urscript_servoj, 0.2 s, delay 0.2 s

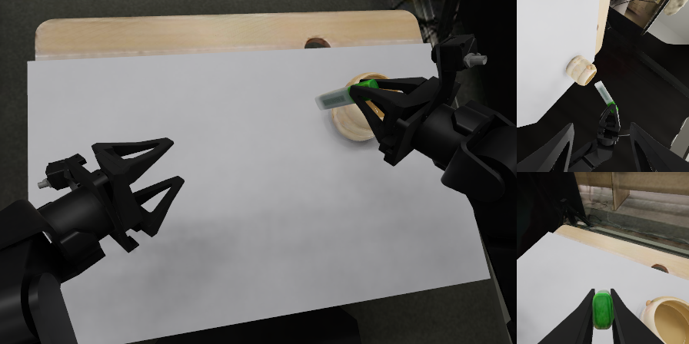R joints -23 15 18 -85 -31 11 43, 669 -116 232, 74 48 -47, 48 -87 -14, 15. L joints 19 -4 8 87 91 56 -60, 607 131 205, 50 -80 -32, 63 9 77, 55. Torso joints 60. Base. Camera 504 96 609, 20 -17 -97, -15 -98 14
servoj([-0.4011, 0.2584, 0.3063, -1.4762, -0.5462, 0.1919, 0.7440]) # right
rq_move(217) # right
servoj([0.3328, -0.0696, 0.1369, 1.5159, 1.5867, 0.9773, -1.0537]) # left
rq_move(116) # left
set_torso([0.060])
set_base([0.000, 0.000, 0.0000])

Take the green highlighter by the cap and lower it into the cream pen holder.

servoj([-0.5617, 0.3485, 0.3365, -1.3572, -0.5870, 0.2530, 0.9732]) # right
rq_move(255) # right
servoj([0.3306, -0.0696, 0.1369, 1.5191, 1.5867, 0.9773, -1.0537]) # left
rq_move(112) # left
